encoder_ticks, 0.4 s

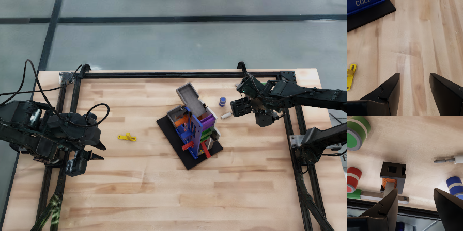R joints -34 77 40 -36 18 -143, 192 -271 84, 42 8 -90, -25 97 -4, 36. L joints -11 49 53 -58 2 -12, -46 238 223, -13 -57 -81, -99 3 14, 30. Camera -310 11 1041, 43 1 -90, 0 -100 -1
1664,2920,2504,1641,2253,425,36,1928,2606,2646,1385,2067,1917,30

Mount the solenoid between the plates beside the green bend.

1593,2909,2494,1676,2287,473,37,1928,2606,2646,1385,2067,1917,30
